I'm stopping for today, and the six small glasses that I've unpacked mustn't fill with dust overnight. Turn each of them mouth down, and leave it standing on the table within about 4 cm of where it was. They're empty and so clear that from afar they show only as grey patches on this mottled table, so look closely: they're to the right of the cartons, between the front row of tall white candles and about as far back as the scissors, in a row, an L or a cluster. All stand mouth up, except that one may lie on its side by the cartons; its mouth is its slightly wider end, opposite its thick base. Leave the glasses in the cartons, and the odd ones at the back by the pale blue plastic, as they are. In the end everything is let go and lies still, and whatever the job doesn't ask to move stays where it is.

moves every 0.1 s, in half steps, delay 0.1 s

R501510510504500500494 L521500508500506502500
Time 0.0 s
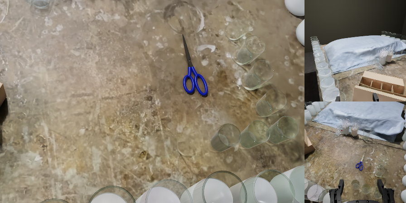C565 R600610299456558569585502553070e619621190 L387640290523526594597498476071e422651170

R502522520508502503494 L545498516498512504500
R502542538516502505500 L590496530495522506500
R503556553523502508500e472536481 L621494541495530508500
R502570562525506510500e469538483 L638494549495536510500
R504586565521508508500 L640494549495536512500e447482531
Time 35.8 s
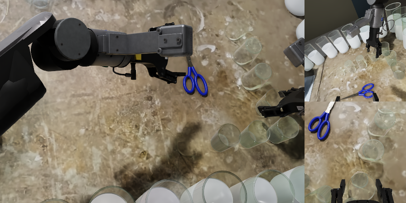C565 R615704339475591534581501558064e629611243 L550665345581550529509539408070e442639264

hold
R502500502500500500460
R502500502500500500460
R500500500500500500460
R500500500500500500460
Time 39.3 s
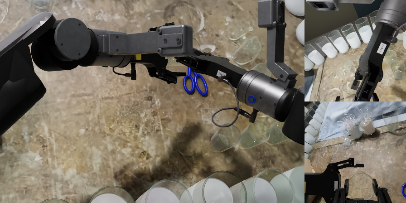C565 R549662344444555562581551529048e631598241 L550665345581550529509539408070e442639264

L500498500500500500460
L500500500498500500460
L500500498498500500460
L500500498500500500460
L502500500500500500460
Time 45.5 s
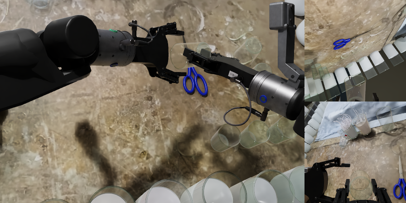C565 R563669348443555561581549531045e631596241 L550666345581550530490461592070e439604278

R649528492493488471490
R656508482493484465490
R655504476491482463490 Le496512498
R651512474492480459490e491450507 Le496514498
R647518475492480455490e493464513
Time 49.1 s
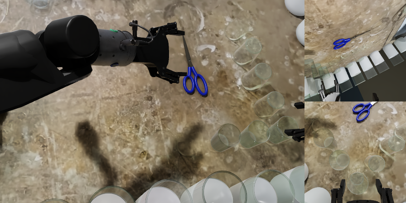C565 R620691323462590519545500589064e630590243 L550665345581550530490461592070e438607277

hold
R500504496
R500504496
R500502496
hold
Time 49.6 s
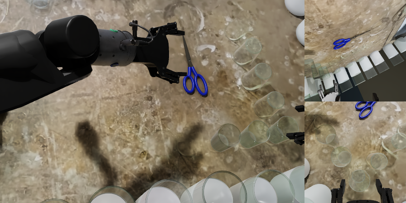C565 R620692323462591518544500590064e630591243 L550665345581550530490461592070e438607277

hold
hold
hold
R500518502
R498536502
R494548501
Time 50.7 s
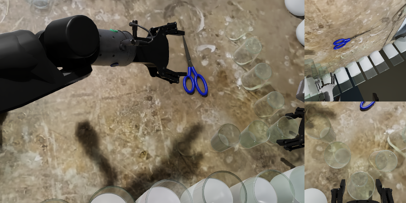C565 R620704322462591518544501590064e630611239 L550665345581550530490461592070e438607277

hold
hold
hold
R500500500502500500460
R500500500502500500460
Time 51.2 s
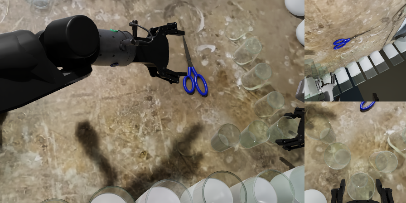C565 R620704323462590519544500590052e630611239 L550665345581550530490461592070e438607277

R500500498500500500460
R500500500500500500460
R500500500500500500460
R500500502500500500460
R500478502500502502490
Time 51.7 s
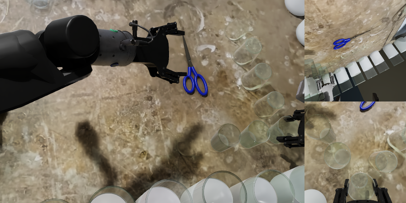C565 R620704322462591518544500590048e630607240 L550665345581550530490461592070e438607277

R498454502500504502490
R504438500500510504490
R507440493497514510490
R518448482493514507490
R513442489495516510490
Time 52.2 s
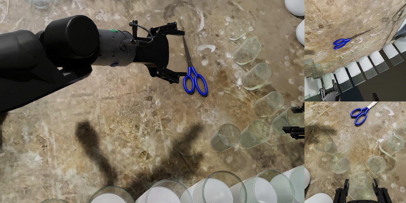C565 R619690323455586523554506584048e630588244 L550665345581550530490461592070e438607277

R474426516500532522490
R443420533501546536490
R409444546498544538490
R390466556499542534490
R368480560501538534490
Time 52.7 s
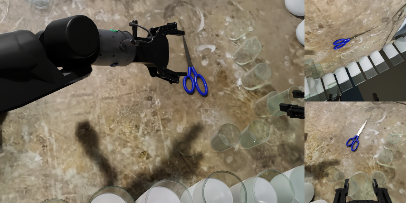C565 R604675332445573541577525558048e628580243 L550665345581550530490461592070e438607277

R364486560501534532490
R360486559501532532490
R358484557503532532490
R356470539503526528490
R353458523502520524490
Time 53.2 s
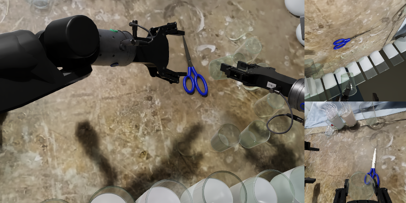C565 R571673346445559559583545532048e631591241 L550665345581550530490461592070e438607277

R379448501503510514490
R403444481503500508490
R439458482
R459470488
R480482496
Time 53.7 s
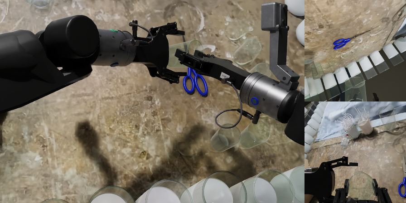C565 R551664344444555562582550529048e631598241 L550665345581550530490461592070e438607277

R490490499
R498496504
R498496502
R500494504
R500494504
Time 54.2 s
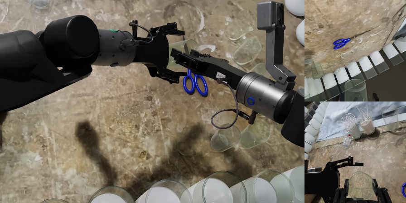C565 R549663344444554562581550529048e631598241 L550665345581550530490461592070e438607277

R500496502
hold
hold
hold
L500500500500500500460
L500500500500500500460
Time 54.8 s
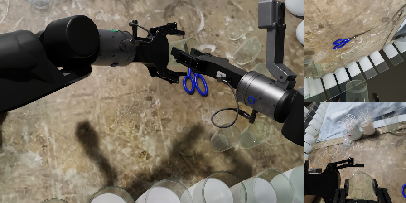C565 R549662344444554562581550530048e631598241 L550665345581550530490461592059e438607277

L500500500500500500460
L500500498500500500460
L500500498500500500460
L500500498500500500460
R500500500500500500514
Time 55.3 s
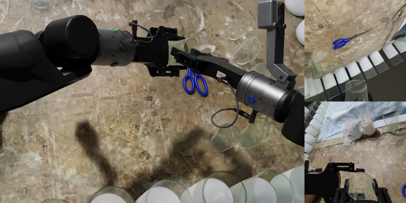C565 R549662344443554562581550530048e631597241 L550665345581550530490461592047e438607277

R502500500500500500514
R508488497500500500512
R515480491
R528470484 L500500502492496497490
R536464479 L500500502486492495490
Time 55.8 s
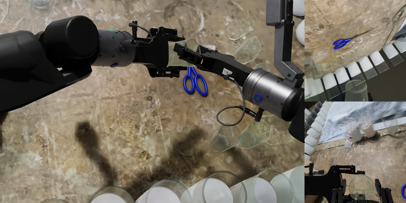C565 R551658344443553563580552530061e631591241 L550666344581550530490462592047e438607277

R536464483 L500498502465478487490
R529470487 L500498502446466479490
R515486491 L500498504426454471490
R504498496 L500498504415446468490
R498502496 L500498502411444466490
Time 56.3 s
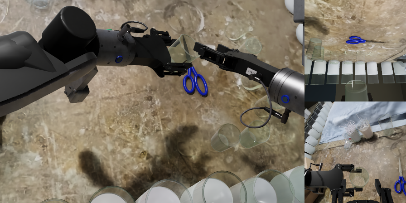C565 R558651341444554563581550530061e628574238 L550666344581550530460511591047e438614275

R498502496e507516493 L500498502409444465490e508576475
R498502496e507518491 L500500502409444465490e515580471
R496500498 L504498500409444463490
L506498499409444463490
L504498498409444463490
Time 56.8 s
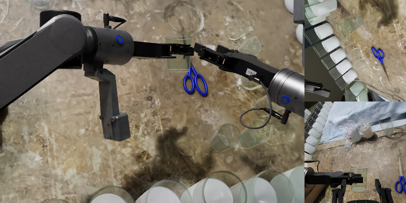C565 R558651341443554562581551530061e629576237 L549666345581551530444582510047e441632268

L506496497409444463490
L509496495409444465490
L509496495411446466490
Re505516494 L509494495417450466490
R496506502e506522497 L506494497430458471490e515518485
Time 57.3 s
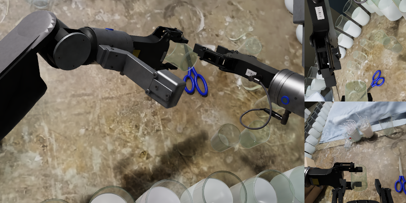C565 R558652340444555562581550530061e629578237 L549666345580552530487564424047e447643262

R491506505 L506494497442466477490e509510491
R483522510 L502498500465478487490
R475538514 L504496498481488490490
R469542511 L506494497490494495490
R469540509 L506494499e487490509
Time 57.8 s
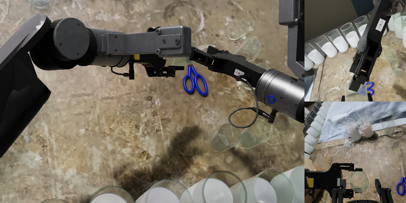C565 R554657342444554562581550530061e631586239 L549666345581551529509539408047e449646260

R477530508 L506494499e483486512
R483522506
R491512505
R498506502
hold
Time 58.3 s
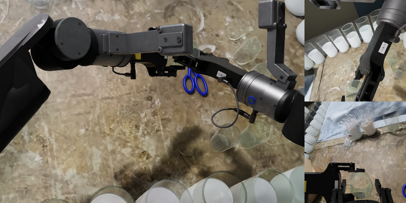C565 R549662344443554562581551530061e631598241 L550665345581551529510538408047e447645261

hold
hold
hold
hold
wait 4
R498500500500500500460
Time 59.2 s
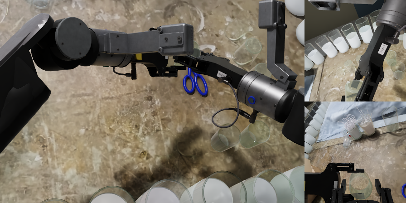C565 R550662344443554562581550530061e631598241 L550665345581551529509538408047e447645261

R498500500500500500460
R500500500500502500460
R500500500500502500460
R500500500500500500460
R500500500498500500460
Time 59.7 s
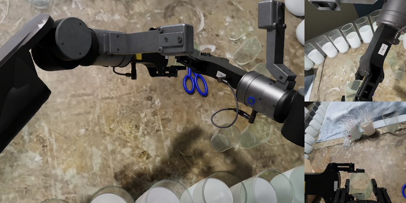C565 R549662344444554562581550530045e631598241 L550665345581551529509538408047e447645261

hold
hold
hold
hold
L500500500500500500525
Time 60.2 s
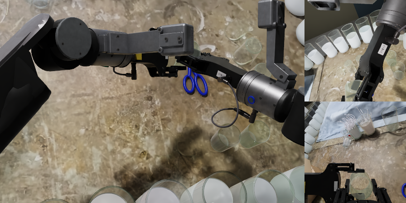C565 R549662344444555562581550529045e631598241 L550665345581551529509538408047e447645261

L500500500500500500525
L500500500500500500522
L500502500500500500506
hold
hold
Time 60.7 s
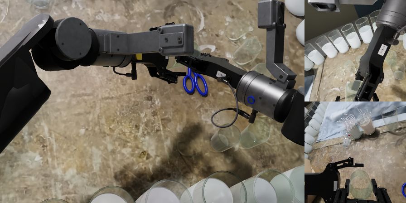C565 R549663344444555562581551529045e631598241 L550665345581550529509538408070e447645261

hold
R519510508
R537522513
R581548520500498496490
R611562520499496494490
R637552495498488482490 Le485488509
R642530463498476474490 Le481486510
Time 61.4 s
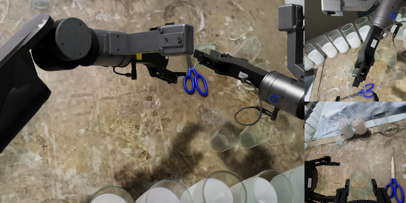C565 R568671346441556558581547536045e631594241 L551665344582550529510537408070e447644261

R645514447499470468490 L494502503
R644512441499468468490
R640510439499466466490e483430510
R640512439499464464490e483446512
R632526438498460460490 Le485486509
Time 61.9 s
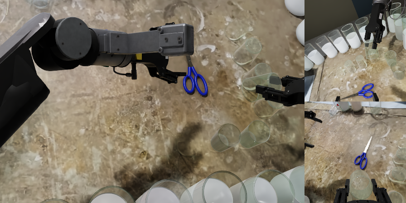C565 R602673332443572540574524563045e629581241 L550665345581550529509538408070e445643262

R624536441500458460490 Le483486510
R582570459500454460490 L496502502
R548602478500452460490
R509608491498466476490
R498600498499482486490
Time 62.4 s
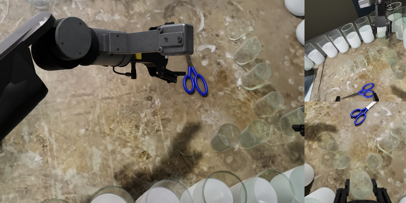C565 R621691323461590519547502588045e629589243 L550665345581551529509538408070e444641263

R492572499500494496490
R485548509504502504490 Le487486509
R491524511 Le487486509
R495518506
R498508502
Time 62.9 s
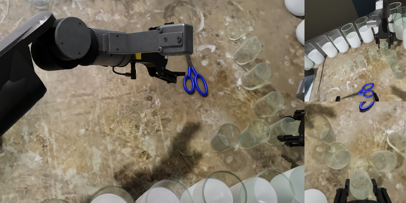C565 R620704323463591518545500589045e630610239 L550665345581551529509538408070e442640264

L504500498
hold
hold
hold
hold
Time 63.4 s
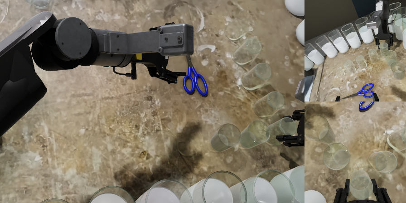C565 R620704323462591518545500589045e630612239 L550665345581551529509538408070e442639264

hold
hold
R502500498500498500520
R500500498500498500520
R502484500500500500518
R500466500
